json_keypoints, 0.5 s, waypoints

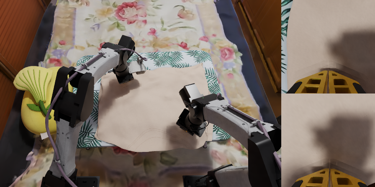R 214 -189 312, 4 1 -100, -59 -81 -4, 0. L 462 69 315, 20 -9 -98, -92 -34 -16, 0. Camera -44 4 1065, 49 -1 -87, -1 -100 0
{"right": {"points": [208.6, -190.9, 432.0, 219.8, -181.1, 312.6, 208.1, -197.3, 311.8]}, "left": {"points": [438.0, 79.4, 432.1, 453.1, 65.5, 313.4, 471.6, 72.4, 316.7]}}

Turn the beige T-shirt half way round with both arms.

{"right": {"points": [204.1, -185.4, 404.1, 214.3, -175.1, 284.5, 202.3, -191.2, 283.8]}, "left": {"points": [449.9, 64.7, 398.7, 466.7, 50.7, 280.3, 485.3, 56.8, 283.9]}}
